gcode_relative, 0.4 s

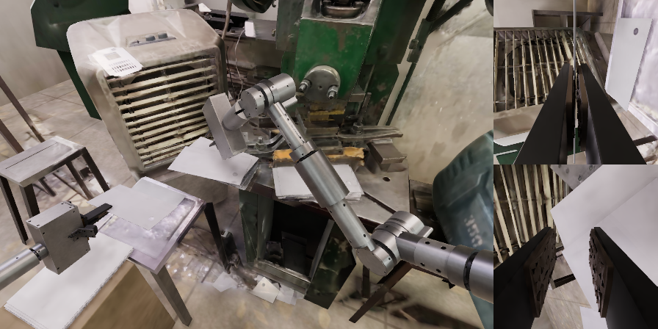R 660 99 129, 59 38 -71, -60 -37 -71, 22. L 493 395 10, 89 -37 -26, -24 10 -97, 1. Base. Head 0 42. Camera 82 -2 544, 74 0 -67, -1 -100 0

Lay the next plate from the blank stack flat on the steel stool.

T1 G91 G1 X0.0 Y0.0 Z0.0 A0.0 B0.0 C0.0 S22.0
T2 G91 G1 X3.7 Y8.0 Z-15.1 A1.1 B1.7 C-0.3 S0.0
